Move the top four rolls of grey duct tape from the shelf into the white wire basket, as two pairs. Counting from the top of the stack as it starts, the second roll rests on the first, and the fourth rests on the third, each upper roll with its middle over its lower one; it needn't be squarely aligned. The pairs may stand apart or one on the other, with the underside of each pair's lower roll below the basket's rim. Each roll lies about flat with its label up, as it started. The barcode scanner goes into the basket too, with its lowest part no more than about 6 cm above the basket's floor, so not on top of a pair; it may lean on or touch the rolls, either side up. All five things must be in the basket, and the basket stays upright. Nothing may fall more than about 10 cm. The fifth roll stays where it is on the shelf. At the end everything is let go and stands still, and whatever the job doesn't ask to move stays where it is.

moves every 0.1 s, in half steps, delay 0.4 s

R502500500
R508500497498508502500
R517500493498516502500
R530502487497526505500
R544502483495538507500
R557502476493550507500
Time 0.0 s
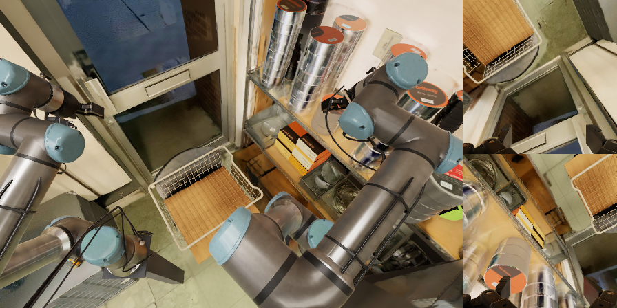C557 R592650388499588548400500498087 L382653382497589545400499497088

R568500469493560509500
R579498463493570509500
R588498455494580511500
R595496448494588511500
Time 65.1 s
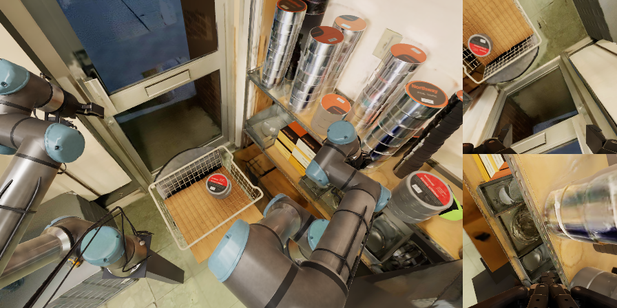C557 R627701355554584503584446510000 L382653382497589545400499497088

R642404438
R611426449
R615424449502500500500
R619422446
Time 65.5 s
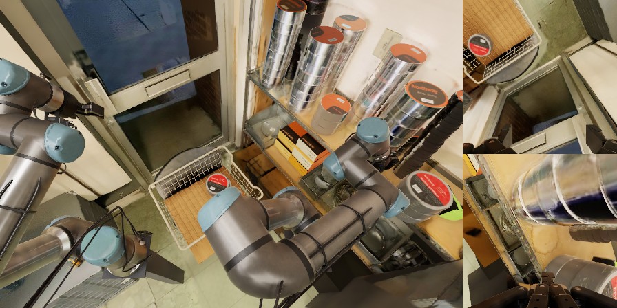C557 R641691349553585503584447509000 L382653382497589545400499497088

R632412442504500499500
R606430452
R575452465
R543472479
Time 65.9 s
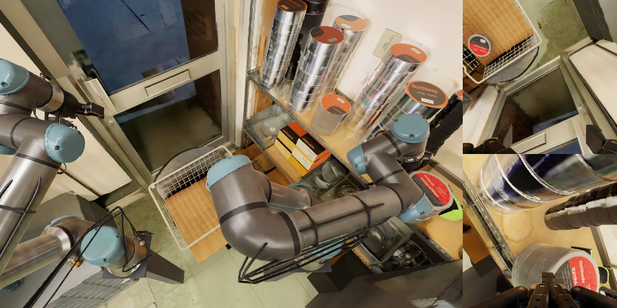C557 R656681343553585503585447508000 L382653382497589545400499497088

R520488489
R509494494
R504498497
hold
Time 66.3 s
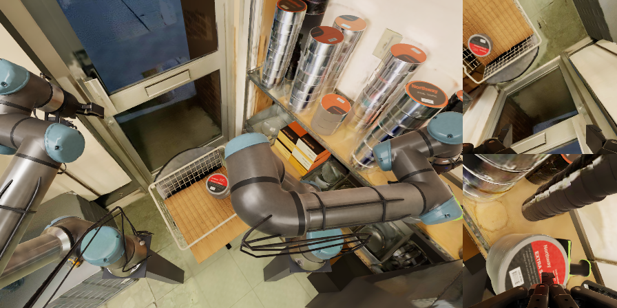C557 R669672337553585505584447507000 L382653382497589545400499497088

hold
hold
hold
hold
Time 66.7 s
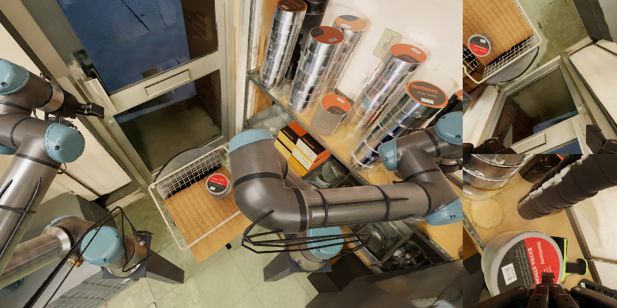C557 R671671336553585505584447507000 L382653382497589545400499497088

R510506498
R520512497
R532516497500498500500
R538520496
R542522495
R544524495
R544524495500498500500
R544524495
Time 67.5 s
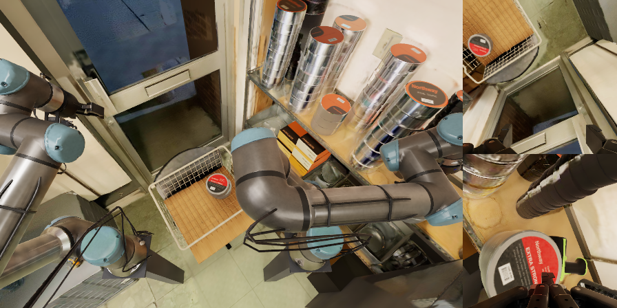C557 R673672336553585505584447508000 L382653382497589545400499497088

R544522495
R544522495500498500500
R544522495
R544522495500496500500
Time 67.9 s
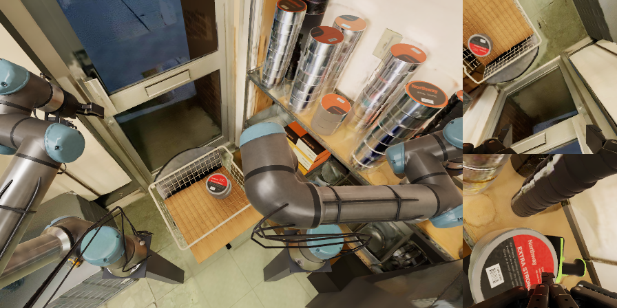C557 R678674336553585505584447508000 L382653382497589545400499497088

R546522496
R544520497
R546520496
R546520494
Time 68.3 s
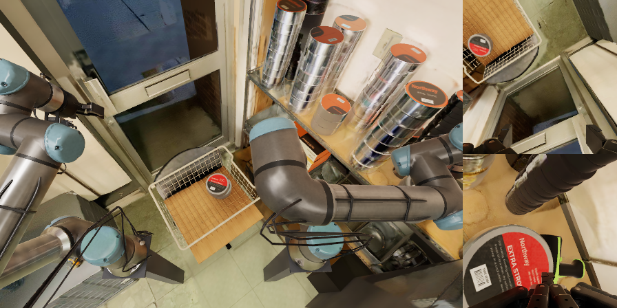C557 R684678335552585506585447509000 L382653382497589545400499497088

R546520494
R546520494500498500500
R546520494
R546520494
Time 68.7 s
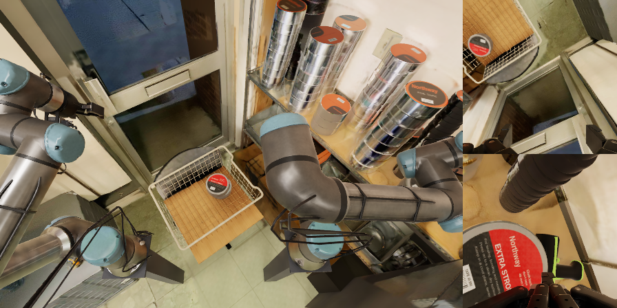C557 R689680335552585506584447510000 L382653382497589545400499497088

R546520494
R540524495
R536530496
R530534499
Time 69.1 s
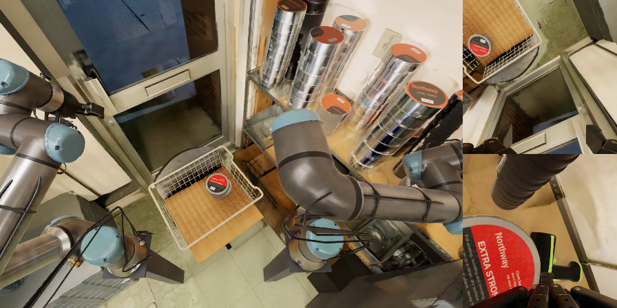C557 R694683334552585506585448510000 L382653382497589545400499497088

R528538499
R524544500
R522540498
R504530499
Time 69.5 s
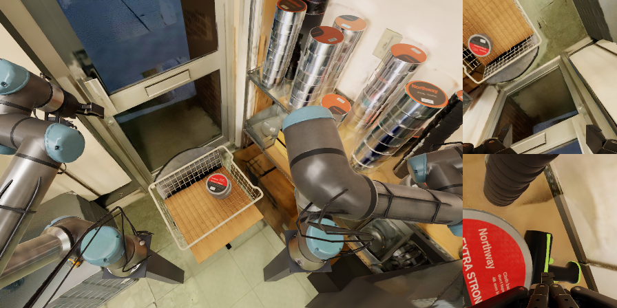C557 R699686334552585507584448511000 L382653382497589545400499497088

R486520500
R470510501
R460506501
R454502502
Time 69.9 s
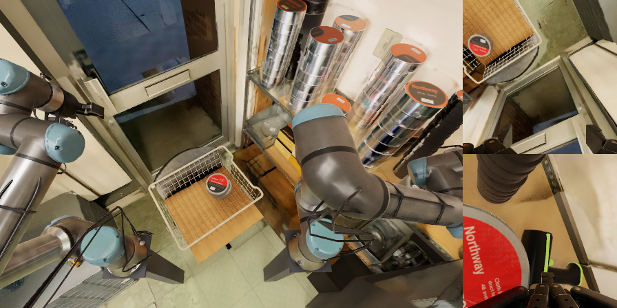C557 R702690334552585507584447511000 L382653382497589545400499497088

R462502500
R460502501
R460502501
R456502501
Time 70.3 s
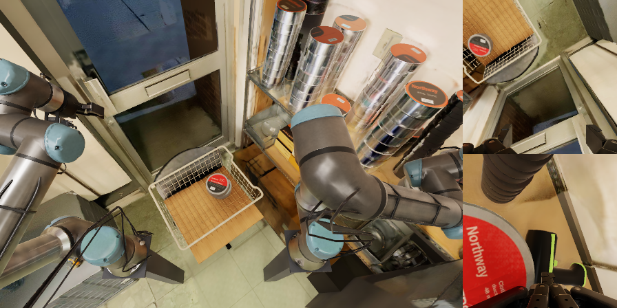C557 R699692333552585507584447511000 L382653382497589545400499497088

R452502502
R450502502
R460502501
R474472500
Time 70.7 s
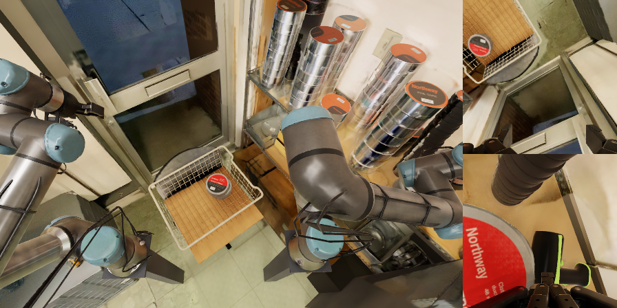C557 R695692334552585507584447511000 L382653382497589545400499497088

R486440500
R465420500499512494540
R441408500498524488540
R415406500497538482540
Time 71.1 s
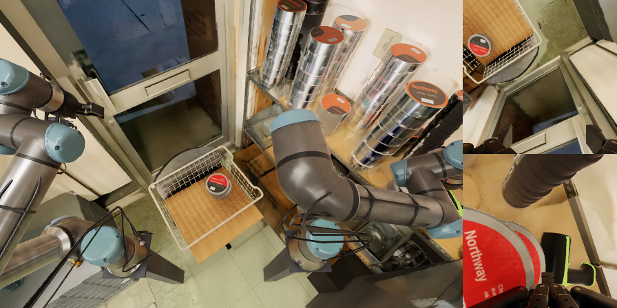C557 R689692334552585507584447511000 L382653382497589545400499497088

R396408499498546478540
R386408499498552476540
R380410498498554474540
R378412496498554474540
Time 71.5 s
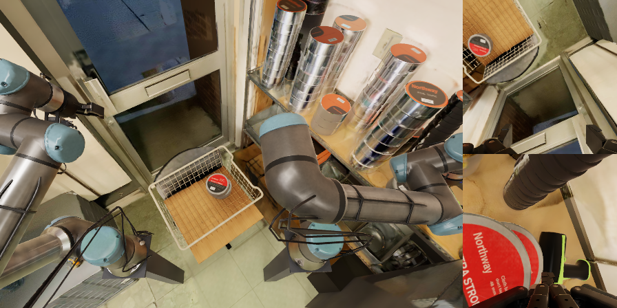C557 R684683334554584503584445506013 L382653382497589545400499497088

R378410496497554472540
R408430495498540478536
R437450496499528484522
R465470498500516490509
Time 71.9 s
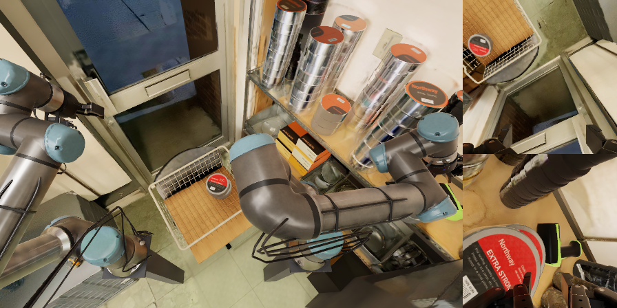C557 R672673334561579491579439491045 L382653382497589545400499497088

R482484499501508494507
R492490499
R496494499
hold
